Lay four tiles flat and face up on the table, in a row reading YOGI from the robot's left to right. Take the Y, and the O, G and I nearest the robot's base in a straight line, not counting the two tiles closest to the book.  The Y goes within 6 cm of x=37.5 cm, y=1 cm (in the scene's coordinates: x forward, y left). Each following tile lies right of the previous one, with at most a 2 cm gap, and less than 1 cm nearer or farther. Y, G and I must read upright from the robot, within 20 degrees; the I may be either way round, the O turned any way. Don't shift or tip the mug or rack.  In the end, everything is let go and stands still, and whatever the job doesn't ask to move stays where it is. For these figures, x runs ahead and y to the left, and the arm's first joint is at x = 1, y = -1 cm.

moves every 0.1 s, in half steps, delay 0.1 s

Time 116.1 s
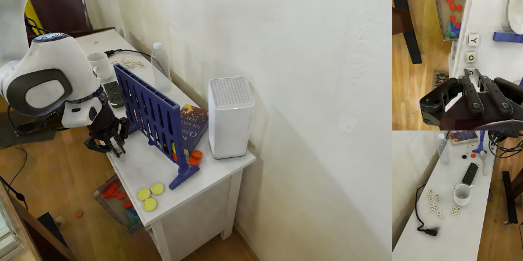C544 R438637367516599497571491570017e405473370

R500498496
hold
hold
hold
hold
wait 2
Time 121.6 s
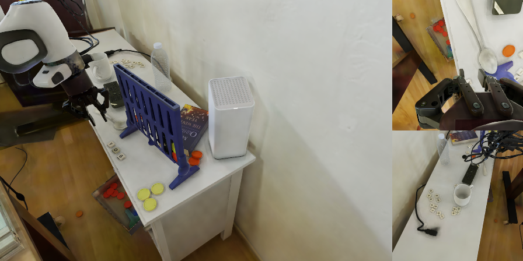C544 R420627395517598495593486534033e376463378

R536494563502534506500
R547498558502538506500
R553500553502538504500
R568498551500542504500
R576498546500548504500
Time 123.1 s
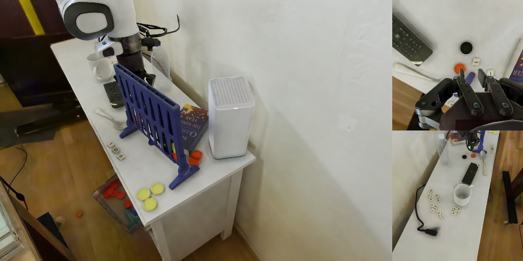C544 R449624414504600493596495472033e382470382

R533500501500520504500
R528504499499518503500
R523508499499516503500
R521510498497514503500
R516514497497512503500
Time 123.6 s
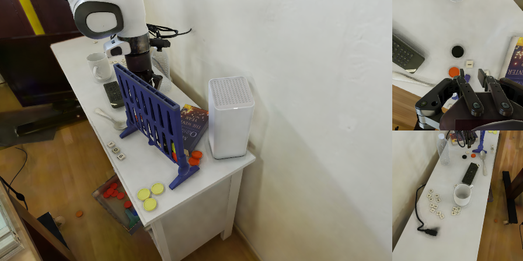C544 R453624414502600493593496464033e384473383

R514516496499508503500
R511516495498508501500
R507512497498506501500
R506506499
R507502501
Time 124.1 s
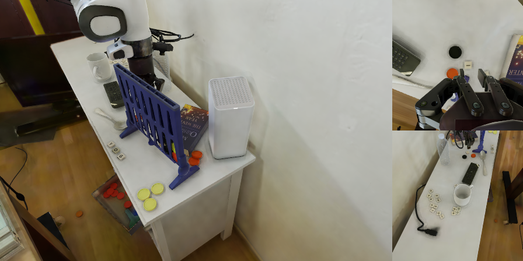C544 R454627413501600492593496463033e385475384

R505500502501506502500
R505500502501506502500
R505500502501506502500
R505500502501506502500
R504500500501506502500
R504500500501506502500
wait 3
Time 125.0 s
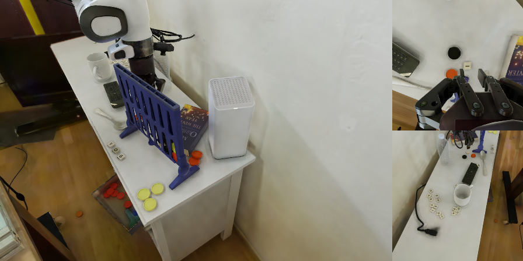C544 R455627413501600492592496462033e386475384

hold
hold
hold
hold
hold
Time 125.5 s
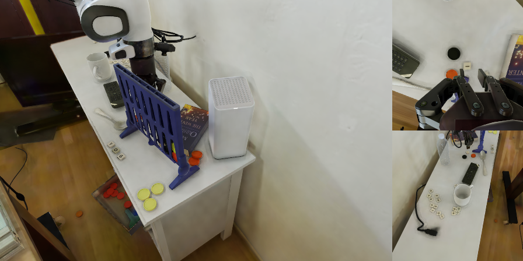C544 R455627414500600492592497461033e386475384

hold
R499516498
R501532497496500502500
R502542495
R505546496
R506536498
R506530499
R507524501
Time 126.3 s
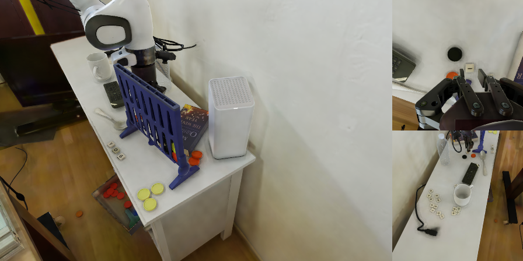C544 R454634412498599490592498460033e388480386

R507520501
R507520501
R509520501
R509516501502498495500
R511514500502496495500
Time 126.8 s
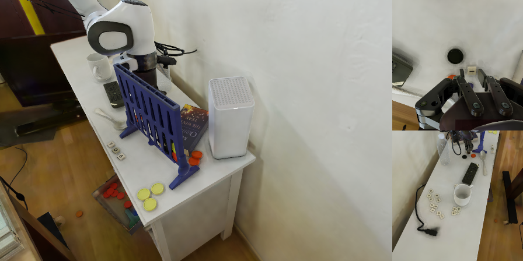C544 R454637412497599490591498459033e389482387

R509514501502496495500
R509510501502496495500
R509506501502496495500
R510504502502496495500
R510502502502496495500
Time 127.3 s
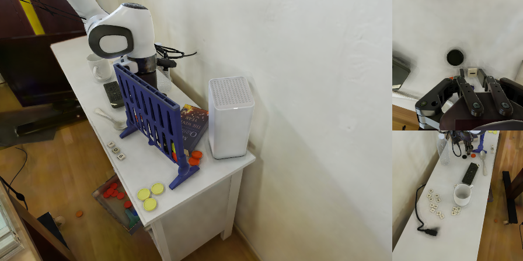C544 R454639412498599489591498459033e390484388

R510500502502496495500
R509500501
R509500501
R508500499
R508500499
R508500499
R508500499
R508500499
R506502498
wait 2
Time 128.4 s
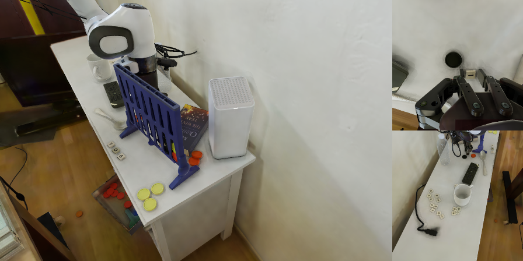C544 R455639413500600490591496460033e390484388

R498500496
R498500496
R498500496
R498500494
R498500494
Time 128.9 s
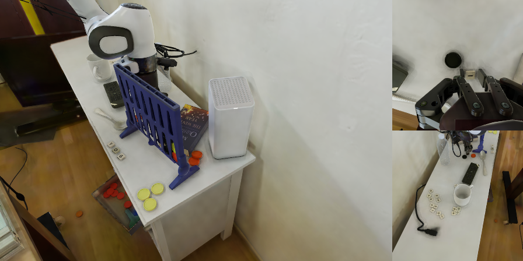C544 R455639413500600490592496460033e390484388

R498500494
R498500494
R498500494
R498500494
R498500494500500500466
R498500494500500500466
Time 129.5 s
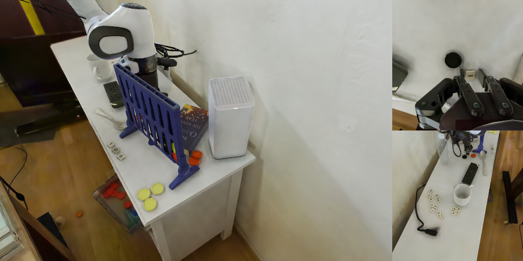C544 R455639413500600491592496461031e390484388

R498500494500500500469
R497502493498500501479
R497502493498500501482
R498502494498500501482
R498502494498500501482
R498502494
R497502493
R497502493
R498502494
R498502494
R497502493
R498502494
R498502494
R497502493
R497502493
R498502494
R498502494
R492488491500498500490
R486474487500496500490
R480458498502484495490
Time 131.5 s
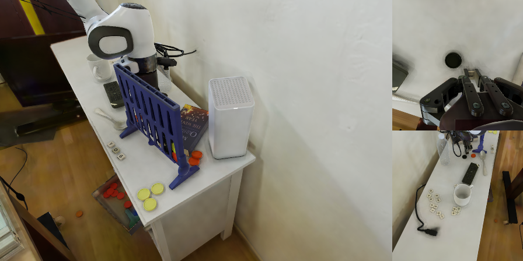C544 R455639413501600491592496461017e389483388

R476442515505472491490
R468430527508460488490
R460424533510454487490
R449426522508450488490
R442430512506448489490
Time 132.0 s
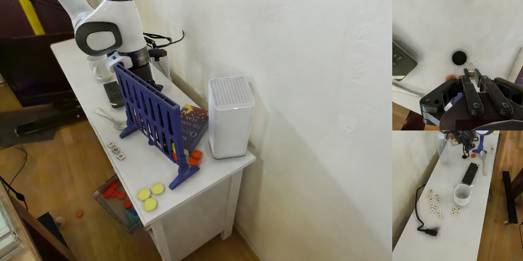C544 R452632417510599497598489482017e386478386

R428438494504448489490
R418444481503446492490
R409452465501448493490
R404460454499452494490
R418466457500460496490
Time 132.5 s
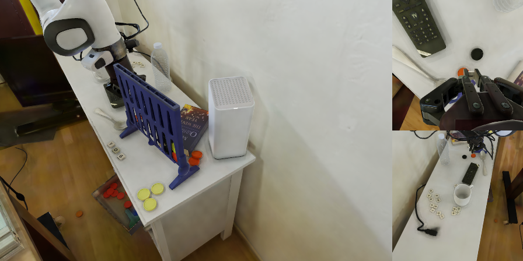C544 R440627414518598503597482513017e382469381

R423472448498464496490
R429476441497464499490
R432478438497464499490
R439482428496464500490
R444484422496464500490
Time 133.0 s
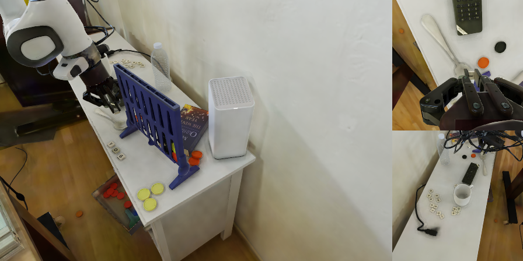C544 R428626404521598504592479532017e382465378

R451488417494464501490
R471490412494466502490
R488492412493468503490
R503492411493470505490
R521492417493472505490
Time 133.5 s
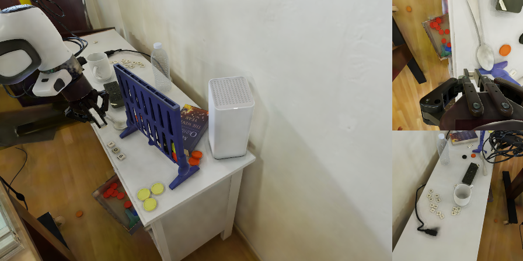C544 R422627385521598502582481554017e388464374

R536494421492474506490
R549496422492476506490
R560498426492480506490
R563502429492482506490
R555504441493484505490
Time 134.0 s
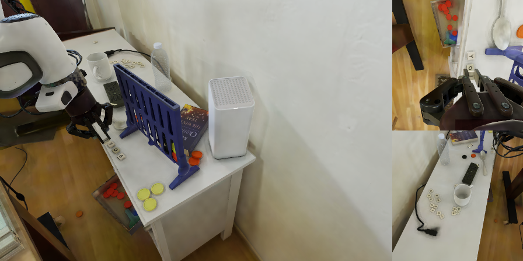C544 R430628370519598500574486566017e398465368

R553510451494486507490
R551516463494488507490
R545516472494490507490
R541524480493492505490
R535528485493494505490
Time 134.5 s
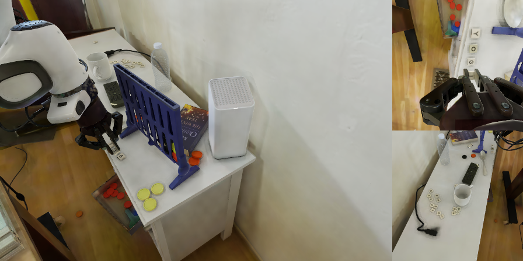C544 R438629362518598499570488570017e405466363

R530530489493496505490
R525530493496496506490
R522530495496496506490
R519528498496498506490
R515524500
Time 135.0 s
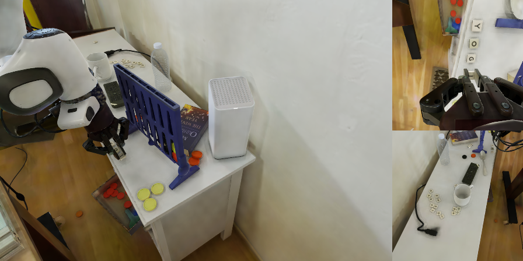C544 R441633361518598498569489571017e408469364

R512524503
R511524504
R511522504
R508518503
R506514504
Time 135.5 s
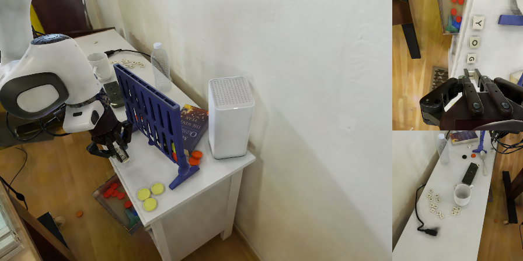C544 R442635361518598497569490572017e409472365

R506510504
R506508504
R506506504
R506506504
R504506505
R504506505
R503506503
R505506502
R505506502
R505506502
R504506505
R504506505
R503506503
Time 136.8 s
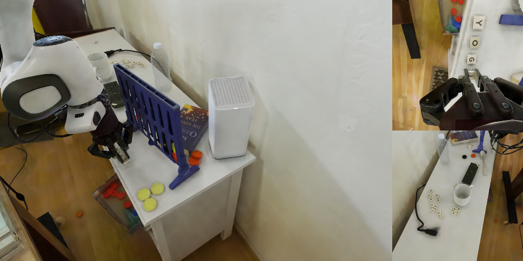C544 R443636361517598497568490572017e410472365

R503504501
R503504501
R503504501
R503504501
R501504502
R501504502
R503504501
hold
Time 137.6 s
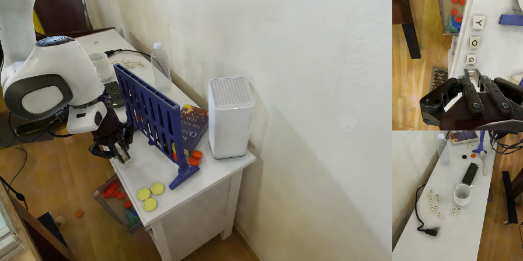C544 R443636362517599497568491573017e410472365

hold
hold
R503508501
R504514500
R504514500
R502514499
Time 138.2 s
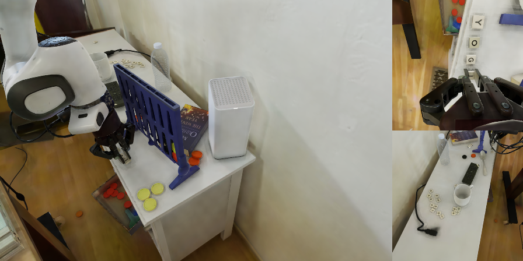C544 R443637361516599496568492573017e411473365

R500512500
R501508502
R502504504
R502502504
hold
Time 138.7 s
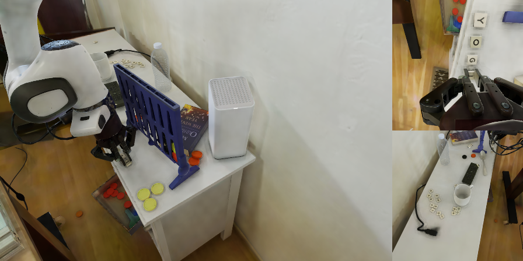C544 R444639361515599496568492573017e412474365

hold
hold
hold
hold
hold
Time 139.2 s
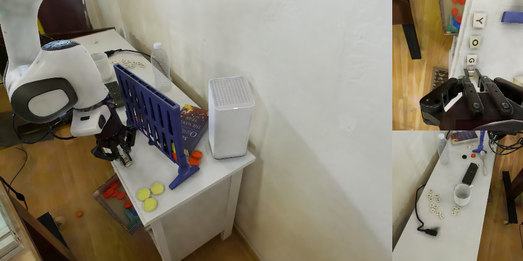C544 R444639361515599496569492572017e412474365

hold
R498500501502500499516
R498500501502500499516
R500500500501500497516
R500500500501500497509
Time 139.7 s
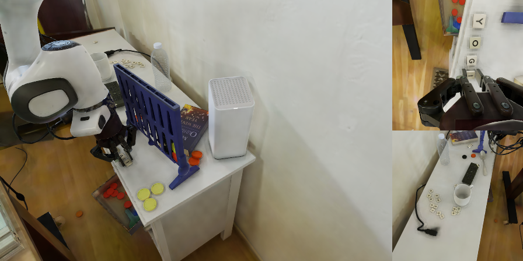C544 R443639361515599496569492572029e412475365

hold
hold
hold
hold
hold
hold
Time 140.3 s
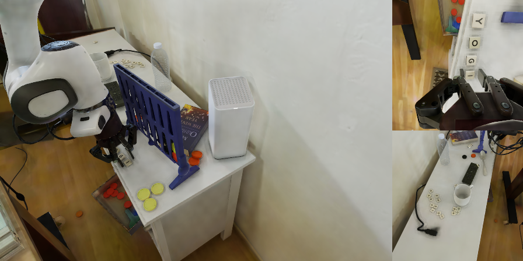C544 R444639362516599497569491572033e412475365

hold
R493482503
R488464507
R476436504500498500516
R463408496499498498516
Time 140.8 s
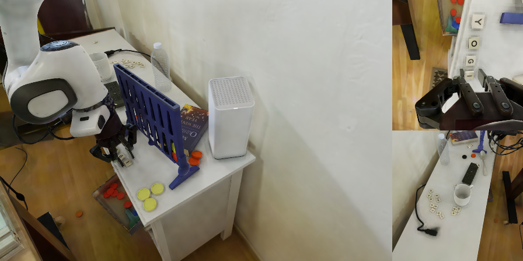C544 R443638363516599498569491572036e410473365

R460394489499500498514
R459388485
R465398489
R470408491495502504500
R477422492495500504500
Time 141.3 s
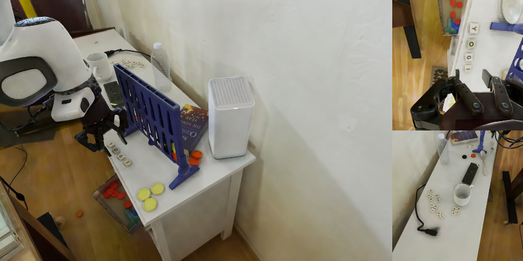C544 R439624362518598498569489572050e401461361

R482432493496500506500
R483442492
R484450489
R484460489
R485470491
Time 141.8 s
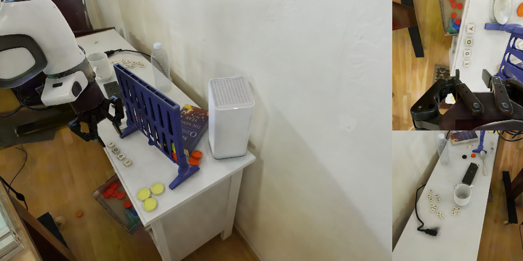C544 R438617362518598497570490571050e393454357

R486478493
R488482492
R491484493
R491484493
R491484493
R491484493
R491484493
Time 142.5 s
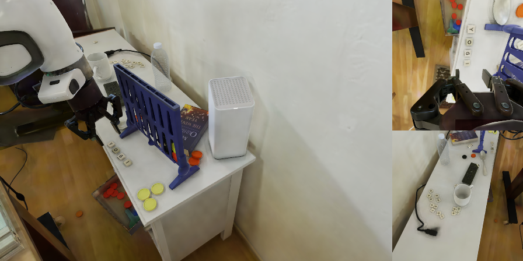C544 R437616362517598496570491571050e391452355

R492484497
R493486499
R496490500
R499496498
hold
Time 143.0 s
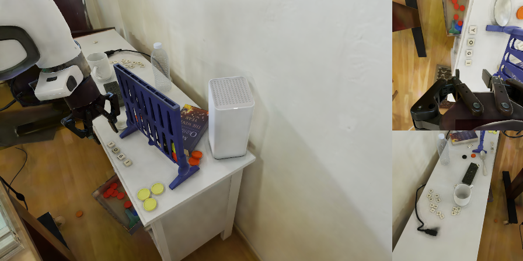C544 R436614362516599496569492572050e389450353

hold
hold
hold
hold
hold
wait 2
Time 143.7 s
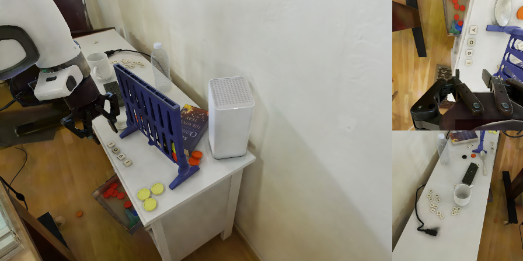C544 R436614361516599496569492572050e389450353

hold
hold
hold
hold
hold
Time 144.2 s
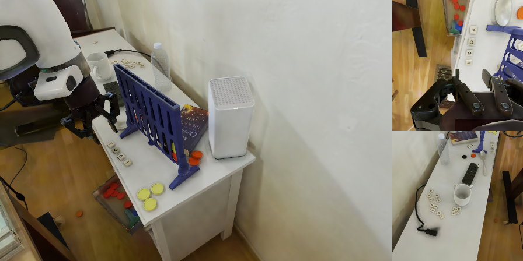C544 R436614361516599496569492572050e389450353

done
